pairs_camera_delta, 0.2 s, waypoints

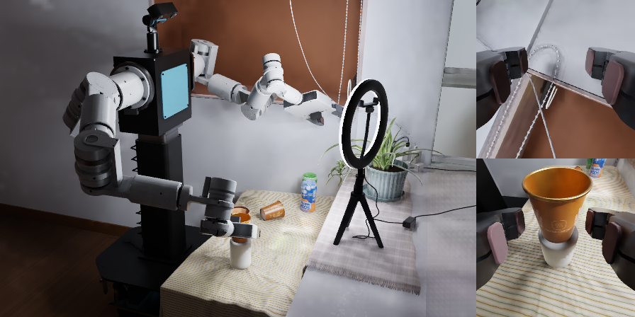R 3 249 1690, 14 18 97, 98 10 -16, 101. L 404 -170 2129, 62 19 76, -79 16 59, 102. Camera 943, 0 -94 -34

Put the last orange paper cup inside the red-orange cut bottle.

R: position x=+0 y=+1 z=-8 rotation rx=-0.1 ry=+0.3 rz=-0.1 | L: position x=+0 y=+0 z=+0 grip=-1
